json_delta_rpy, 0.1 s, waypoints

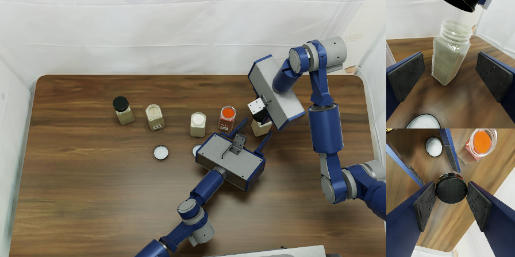R 445 -178 135, 3 8 -100, 93 35 6, 40. L 421 -170 64, 67 -66 -34, -62 -75 23, 69. Camera 64 37 1205, 32 -3 -95, -10 -99 0

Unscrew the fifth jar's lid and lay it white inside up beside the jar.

{"right": {"position": {"x": -1.2, "y": 4.6, "z": 1.7}, "rotation": {"roll": 6.3, "pitch": 1.3, "yaw": -4.4}, "grip": 0.00}, "left": {"position": {"x": -7.6, "y": 7.6, "z": 6.3}, "rotation": {"roll": -8.1, "pitch": 5.0, "yaw": -0.3}}}
